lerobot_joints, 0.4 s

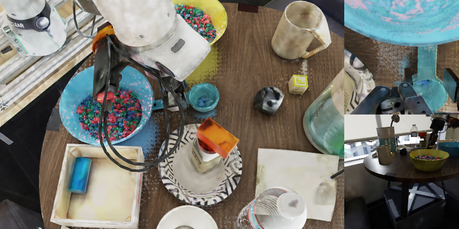R joints -2 -4 0 -129 15 135 -55, 555 16 47, 17 18 -97, -69 72 1, 42. Camera 742 -225 567, -29 34 -89, 76 65 0
{"j1.pos": -2.0, "j2.pos": -3.8, "j3.pos": 0.2, "j4.pos": -129.3, "j5.pos": 15.2, "j6.pos": 135.1, "j7.pos": -54.5, "grip.pos": 47}

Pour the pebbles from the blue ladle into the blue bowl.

{"j1.pos": -2.1, "j2.pos": -5.6, "j3.pos": 0.0, "j4.pos": -131.8, "j5.pos": 16.9, "j6.pos": 137.4, "j7.pos": -56.3, "grip.pos": 47}
